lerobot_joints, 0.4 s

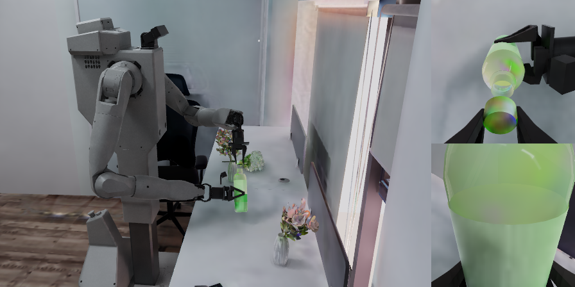R joints 9 -24 30 93 11 2 -25, 537 -130 130, 99 14 -6, 15 -85 50, 59. L joints 34 29 -51 -102 -11 53 64, 522 -45 262, 9 -49 -87, -99 -10 -5, 30. Camera 571 -1757 980, -9 93 -34, 100 10 0
{"right_j1.pos": 9.1, "right_j2.pos": -23.6, "right_j3.pos": 30.3, "right_j4.pos": 92.6, "right_j5.pos": 11.0, "right_j6.pos": 1.9, "right_j7.pos": -25.3, "right_grip.pos": 65, "left_j1.pos": 33.5, "left_j2.pos": 29.2, "left_j3.pos": -50.7, "left_j4.pos": -102.4, "left_j5.pos": -11.4, "left_j6.pos": 53.0, "left_j7.pos": 64.2, "left_grip.pos": 33}

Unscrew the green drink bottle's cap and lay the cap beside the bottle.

{"right_j1.pos": 9.1, "right_j2.pos": -23.6, "right_j3.pos": 30.3, "right_j4.pos": 92.6, "right_j5.pos": 11.0, "right_j6.pos": 1.9, "right_j7.pos": -25.3, "right_grip.pos": 20, "left_j1.pos": 34.2, "left_j2.pos": 30.0, "left_j3.pos": -50.6, "left_j4.pos": -103.4, "left_j5.pos": -11.2, "left_j6.pos": 53.3, "left_j7.pos": 65.3, "left_grip.pos": 0}
